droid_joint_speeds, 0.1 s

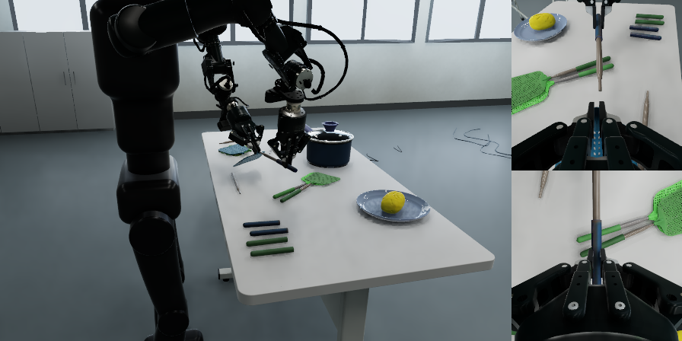R joints 103 -12 -50 71 -113 -3 38, 378 -123 114, -1 25 -97, 95 31 7, 12. L joints -75 28 38 -95 -75 -19 -5, 325 56 103, 29 -76 -59, -95 -31 -7, 8. Camera 69 -1220 509, 18 92 -35, 98 -19 0

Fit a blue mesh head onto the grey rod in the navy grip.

[0.00, 0.00, 0.00, 0.00, 0.00, 0.00, 0.00, 1.00, -0.03, -0.11, -0.06, 0.01, -0.09, 0.08, -0.03, 1.00]
